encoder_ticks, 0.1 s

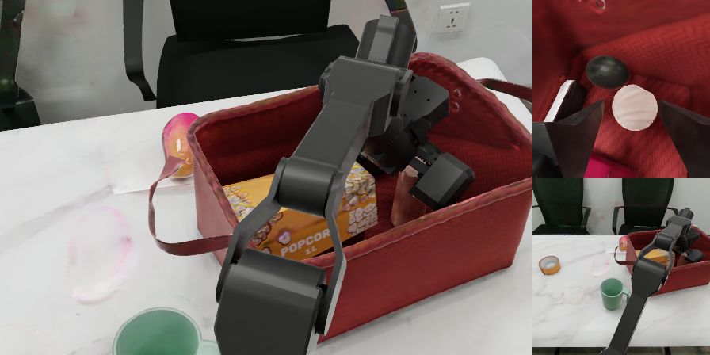R joints -51 140 127 -46 19 26, 329 -496 94, 6 -58 -81, -99 -12 2, 60. Camera -120 -7 720, 61 -37 -71, -52 -85 0
1466,3641,3489,1528,2260,2346,60

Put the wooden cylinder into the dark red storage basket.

1466,3638,3508,1505,2260,2346,60
